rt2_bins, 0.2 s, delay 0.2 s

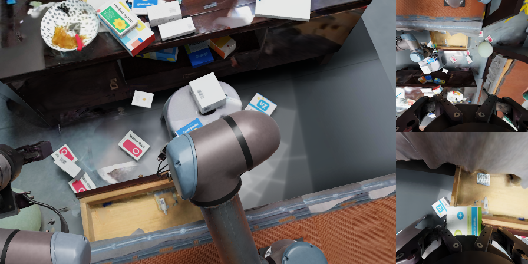R 377 -37 280, -4 -1 -100, -12 99 0, 79. L 378 308 887, 47 1 -88, 0 100 1, 88. Camera 67 2 1695, 31 -8 -95, -24 -97 0

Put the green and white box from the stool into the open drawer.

0 123 130 124 128 127 126 26 128 128 128 128 128 128 0
